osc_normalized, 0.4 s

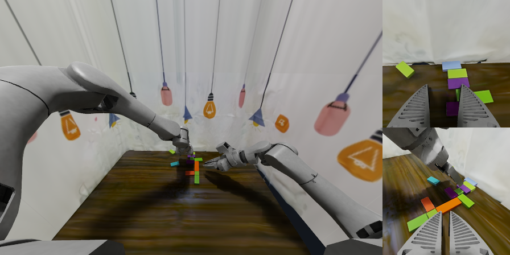R 375 -68 73, 43 62 -65, 82 -57 1, 15. L 499 59 49, 57 -3 -82, -5 -100 1, 71. Base. Camera -122 25 584, 89 0 -45, 0 -100 0

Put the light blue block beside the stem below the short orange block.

[-0.005, -0.137, 0.012, 0.000, -0.009, -0.050, 0.73, 0.130, -0.043, 0.002, 0.006, 0.001, 0.039, -0.20, 0.000, 0.000, 0.000]
